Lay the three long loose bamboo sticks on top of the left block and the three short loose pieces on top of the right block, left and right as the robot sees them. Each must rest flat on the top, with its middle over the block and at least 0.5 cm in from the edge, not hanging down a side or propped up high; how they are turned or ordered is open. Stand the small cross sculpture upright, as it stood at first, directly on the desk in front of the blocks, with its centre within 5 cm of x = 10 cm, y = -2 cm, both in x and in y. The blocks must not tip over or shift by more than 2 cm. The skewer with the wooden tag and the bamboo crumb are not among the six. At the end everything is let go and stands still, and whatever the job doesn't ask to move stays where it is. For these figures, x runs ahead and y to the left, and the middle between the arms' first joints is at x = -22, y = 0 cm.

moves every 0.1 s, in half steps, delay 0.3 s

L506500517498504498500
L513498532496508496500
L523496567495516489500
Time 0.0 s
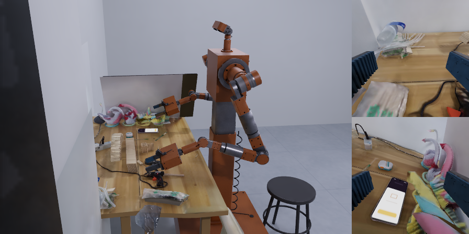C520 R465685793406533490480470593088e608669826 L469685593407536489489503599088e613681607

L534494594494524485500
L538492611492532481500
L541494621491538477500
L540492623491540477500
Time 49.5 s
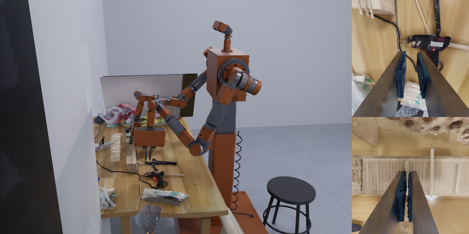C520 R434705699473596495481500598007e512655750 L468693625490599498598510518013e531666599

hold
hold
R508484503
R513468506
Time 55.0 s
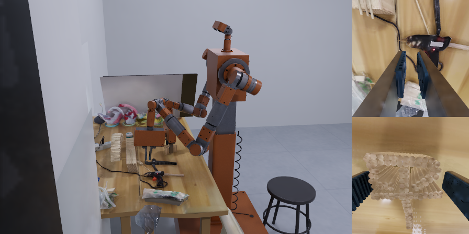C520 R495716700500600499474501597085e546672750 L468693625490599498598510518013e531666599

R500484500
R500470500
R498436500
R498408500
R495400526497500512500
R496402556496500520500
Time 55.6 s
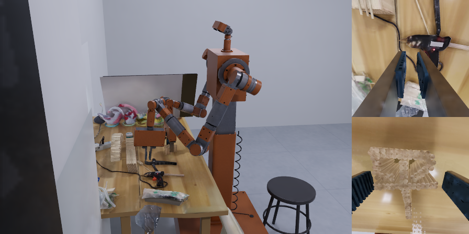C520 R496710701501600500475500597085e545671750 L468693625490599498598510518013e531666599

R493426582495500526500
R493452594493500529500
R496470590492502531500
R496480574492500531500
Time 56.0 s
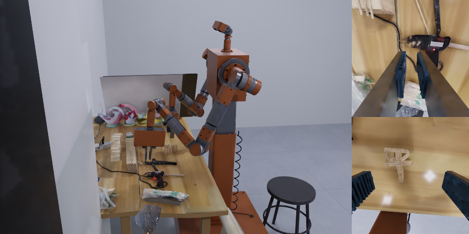C520 R495692709490599497475501597085e542671751 L468693625490599498598510518013e531666599

R498488550493500523500
R500494532496500516500
R500498514499500508500
R499502506
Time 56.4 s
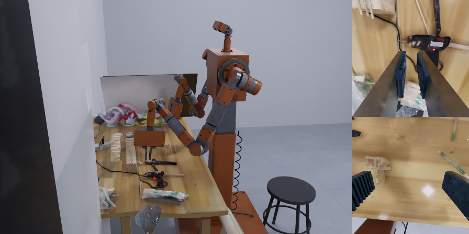C520 R493685727467594491475500597085e544678766 L468693625490599498598510518013e531666599

R500500500
hold
hold
hold
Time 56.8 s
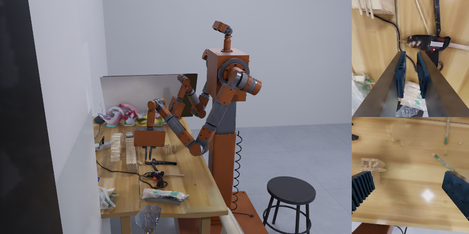C520 R493684728463593491475500597085e546680770 L468693625490599498598510518013e531666599

hold
hold
hold
hold
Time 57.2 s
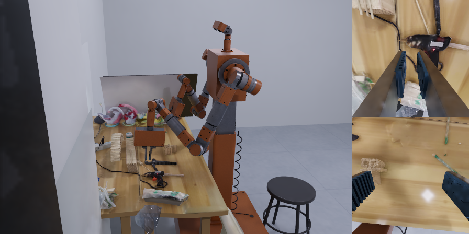C520 R493684728463593491475500597085e546680770 L468693625490599498598510518013e531666599

hold
hold
hold
hold
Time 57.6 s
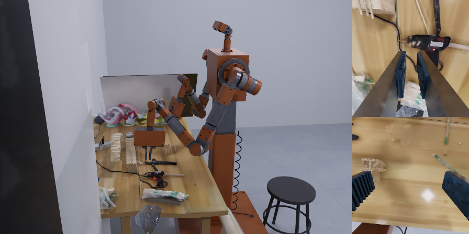C520 R493684728463593491475500597085e546680770 L468693625490599498598510518013e531666599

done
